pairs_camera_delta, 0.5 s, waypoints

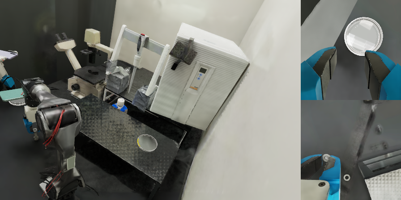R -557 143 824, -45 58 68, 72 -22 66, 16. L -798 -57 946, -27 59 77, 96 24 15, 45. Camera 782, 27 -79 -54

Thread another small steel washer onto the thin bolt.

R: position x=+2 y=+9 z=-1 rotation rx=-6.6 ry=+1.6 rz=-5.5 grip=-15 | L: position x=+0 y=+0 z=+0 rotation rx=+0.1 ry=+0.0 rz=+0.0 grip=-1
